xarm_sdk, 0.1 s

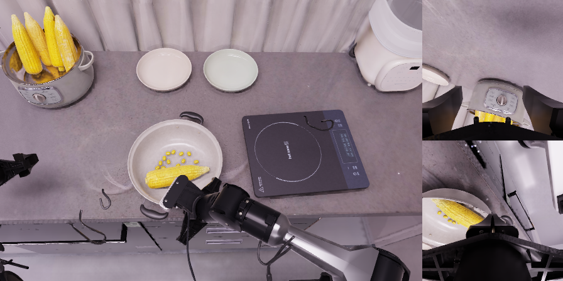R 198 22 123, 23 36 -91, -86 52 -1, 0. L 324 450 155, 67 -13 -73, -9 96 -26, 81. Camera -2 -5 847, 48 -4 -88, -4 -100 2
right.set_servo_cartesian([198.4, 22.2, 123.1, -179.4, 25.1, -120.9])
right.set_gripper_position(0)
left.set_servo_cartesian([323.7, 450.0, 154.9, -160.7, 38.9, -162.1])
left.set_gripper_position(800)

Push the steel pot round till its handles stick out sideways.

right.set_servo_cartesian([190.5, 23.5, 134.4, -179.5, 23.4, -119.4])
left.set_servo_cartesian([323.1, 430.6, 174.1, -156.6, 40.3, -162.0])
left.set_gripper_position(793)
